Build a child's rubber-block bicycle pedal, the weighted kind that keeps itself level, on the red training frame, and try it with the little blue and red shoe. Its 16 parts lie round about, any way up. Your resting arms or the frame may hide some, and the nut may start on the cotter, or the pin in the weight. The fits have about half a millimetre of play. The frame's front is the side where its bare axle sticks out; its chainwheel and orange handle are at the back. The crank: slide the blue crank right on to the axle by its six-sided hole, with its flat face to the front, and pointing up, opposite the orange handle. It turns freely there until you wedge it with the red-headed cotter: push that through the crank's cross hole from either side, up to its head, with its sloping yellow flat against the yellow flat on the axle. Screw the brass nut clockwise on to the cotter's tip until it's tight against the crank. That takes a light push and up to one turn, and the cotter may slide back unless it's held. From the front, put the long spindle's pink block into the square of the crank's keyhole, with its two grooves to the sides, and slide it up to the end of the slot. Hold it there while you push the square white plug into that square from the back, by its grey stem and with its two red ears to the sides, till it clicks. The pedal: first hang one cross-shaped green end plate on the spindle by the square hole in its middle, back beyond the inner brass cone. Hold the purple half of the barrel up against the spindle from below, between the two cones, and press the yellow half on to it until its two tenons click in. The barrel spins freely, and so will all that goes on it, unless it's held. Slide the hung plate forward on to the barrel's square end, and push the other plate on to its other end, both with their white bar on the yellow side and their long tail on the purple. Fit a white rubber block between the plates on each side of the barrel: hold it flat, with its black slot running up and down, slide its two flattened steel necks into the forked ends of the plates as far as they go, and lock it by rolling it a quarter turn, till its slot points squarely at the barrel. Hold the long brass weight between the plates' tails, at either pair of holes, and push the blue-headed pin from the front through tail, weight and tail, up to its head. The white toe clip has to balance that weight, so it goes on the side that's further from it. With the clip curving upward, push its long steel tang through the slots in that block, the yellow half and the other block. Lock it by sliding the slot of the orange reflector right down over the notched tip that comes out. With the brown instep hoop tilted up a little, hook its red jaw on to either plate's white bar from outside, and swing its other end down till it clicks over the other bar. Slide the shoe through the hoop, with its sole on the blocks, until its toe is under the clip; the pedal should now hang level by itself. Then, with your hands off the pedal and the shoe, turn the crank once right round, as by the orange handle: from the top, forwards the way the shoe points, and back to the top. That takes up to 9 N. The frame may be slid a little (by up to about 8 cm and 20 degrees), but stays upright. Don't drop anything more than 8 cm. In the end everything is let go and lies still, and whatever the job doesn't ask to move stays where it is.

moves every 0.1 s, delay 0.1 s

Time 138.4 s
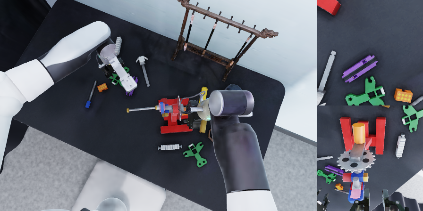C576 R522696287474596506506508400022e540615205 L454735343501600499420500440037e399648290

hold
hold
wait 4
L502514496
L505528493
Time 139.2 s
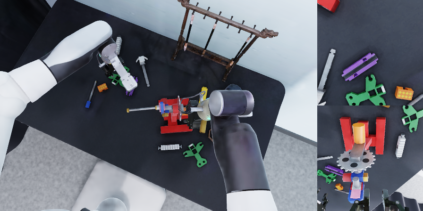C576 R522696287474596506506508400022e540615205 L454736343500600499420500441037e401649290

L506535490
L505532491
L504527493
L503516496
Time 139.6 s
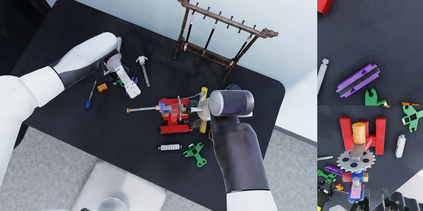C576 R522696287474596506506508400022e540615205 L456748340500600499420499441037e404654289

L502513498e506501498
L502513500e507501498
L500511502
L501510500
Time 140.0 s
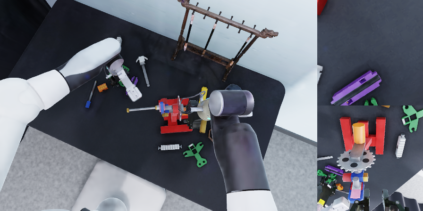C576 R522696287474596506506508400022e540615205 L457754339500600499420499441037e407657287

L501509499
L501506499
L501506500
L501507501
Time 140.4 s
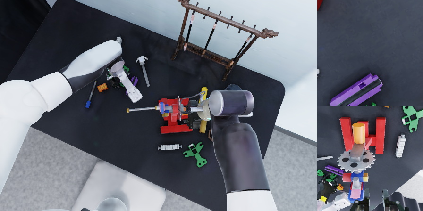C576 R522696287474596506506508400022e540615205 L457757339500600499420499441037e408659287

L501508500
L501506500
L501503500
hold
